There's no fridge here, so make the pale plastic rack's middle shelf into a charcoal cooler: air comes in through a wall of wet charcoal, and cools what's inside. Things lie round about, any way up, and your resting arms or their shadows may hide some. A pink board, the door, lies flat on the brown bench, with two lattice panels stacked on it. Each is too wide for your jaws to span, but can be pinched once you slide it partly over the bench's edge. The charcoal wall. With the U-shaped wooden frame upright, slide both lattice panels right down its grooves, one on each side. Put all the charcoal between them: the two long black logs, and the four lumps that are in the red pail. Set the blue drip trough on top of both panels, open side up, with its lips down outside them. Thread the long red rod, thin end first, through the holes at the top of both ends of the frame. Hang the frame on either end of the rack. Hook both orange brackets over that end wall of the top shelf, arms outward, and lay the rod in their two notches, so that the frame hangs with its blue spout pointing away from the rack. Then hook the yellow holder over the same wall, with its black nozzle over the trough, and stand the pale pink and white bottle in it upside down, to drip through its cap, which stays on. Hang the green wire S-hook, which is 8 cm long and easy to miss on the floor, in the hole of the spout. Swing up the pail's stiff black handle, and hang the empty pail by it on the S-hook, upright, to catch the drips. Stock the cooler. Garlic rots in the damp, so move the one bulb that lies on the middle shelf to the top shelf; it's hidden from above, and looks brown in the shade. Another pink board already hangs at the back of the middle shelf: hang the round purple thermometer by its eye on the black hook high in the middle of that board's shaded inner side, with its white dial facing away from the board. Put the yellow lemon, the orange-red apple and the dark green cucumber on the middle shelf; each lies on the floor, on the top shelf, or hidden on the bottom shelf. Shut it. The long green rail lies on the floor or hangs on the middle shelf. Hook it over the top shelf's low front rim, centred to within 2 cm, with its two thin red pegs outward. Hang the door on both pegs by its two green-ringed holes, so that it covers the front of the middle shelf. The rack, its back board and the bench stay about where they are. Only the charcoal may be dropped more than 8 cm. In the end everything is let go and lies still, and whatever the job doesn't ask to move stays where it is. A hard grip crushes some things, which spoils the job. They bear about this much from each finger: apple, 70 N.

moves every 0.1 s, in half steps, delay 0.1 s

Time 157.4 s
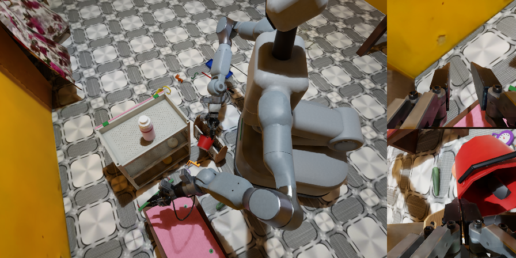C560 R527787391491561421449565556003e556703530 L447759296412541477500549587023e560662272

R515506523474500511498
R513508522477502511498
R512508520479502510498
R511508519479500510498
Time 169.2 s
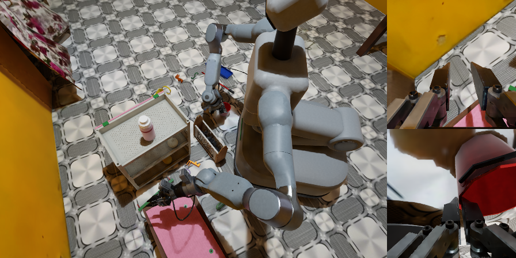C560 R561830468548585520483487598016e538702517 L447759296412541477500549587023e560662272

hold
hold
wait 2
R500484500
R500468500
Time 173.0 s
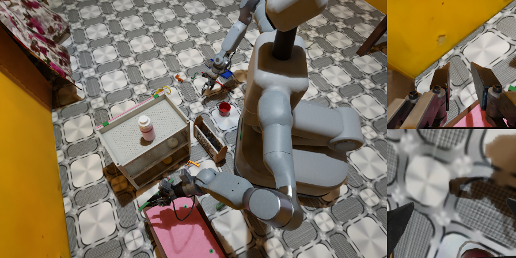C560 R530827518474596494570523568101e590677548 L447759296412541477500549587023e560662272

R623546801555516515500e555494501
R623532738543514504500e544490502
R624502696536504500500e534488499
R602478691539494507500e531488500
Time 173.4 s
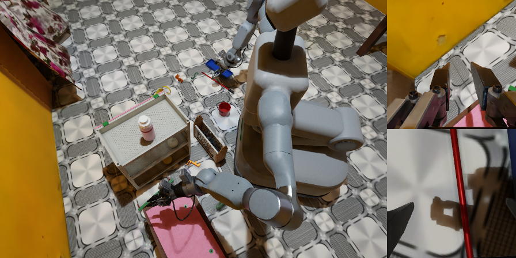C560 R547832561464591522572512569101e599676548 L447759296412541477500549587023e560662272

R616474678537498499500e531484500
R556488571515498497500e512494499
R508500511
hold
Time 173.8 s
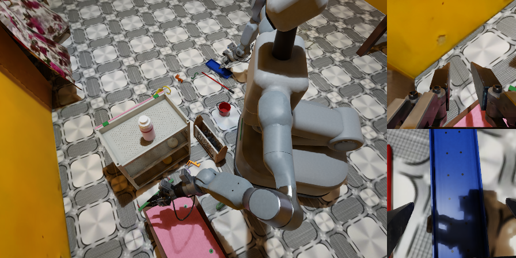C560 R562829583465586536571500570101e602675548 L447759296412541477500549587023e560662272

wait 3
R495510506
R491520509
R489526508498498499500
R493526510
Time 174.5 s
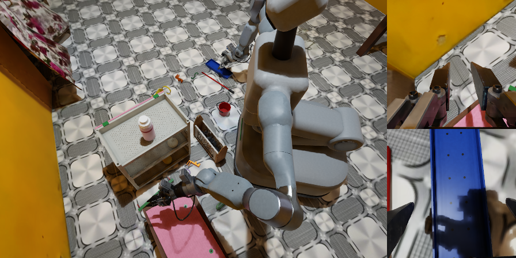C560 R560832584465587535571500571101e600678548 L447759296412541477500549587023e560662272

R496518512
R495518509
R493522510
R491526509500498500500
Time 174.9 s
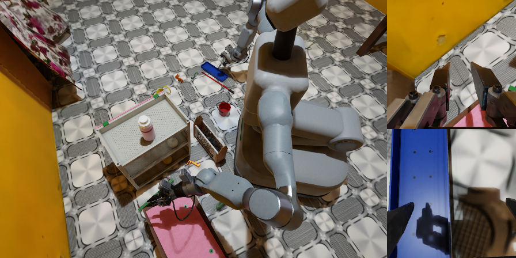C560 R558836586465587535570500571101e597682547 L447759296412541477500549587023e560662272

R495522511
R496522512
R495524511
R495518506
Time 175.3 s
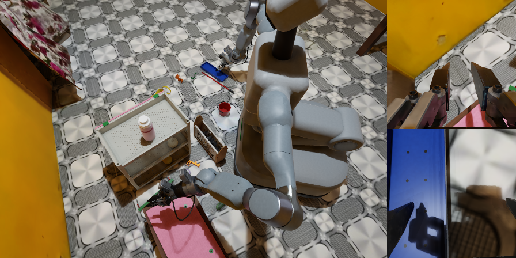C560 R556841588464587535570500572101e594687546 L447759296412541477500549587023e560662272

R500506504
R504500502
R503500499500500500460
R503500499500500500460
